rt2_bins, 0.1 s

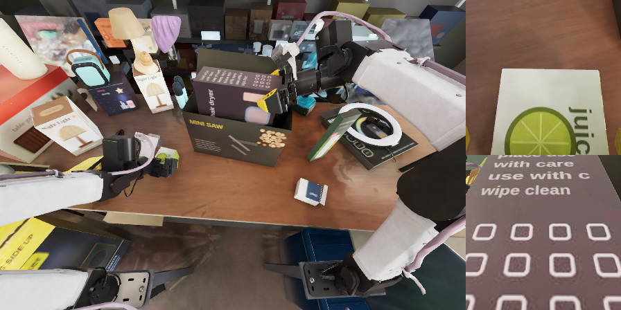R 443 -111 277, 21 88 -43, 96 -26 -7, 82. L 378 239 48, 70 -20 -69, -28 -96 0, 93. Camera 52 -4 562, 55 -4 -84, -4 -100 2

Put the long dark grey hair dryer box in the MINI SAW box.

0 128 128 126 128 128 128 89 128 128 128 129 128 128 1
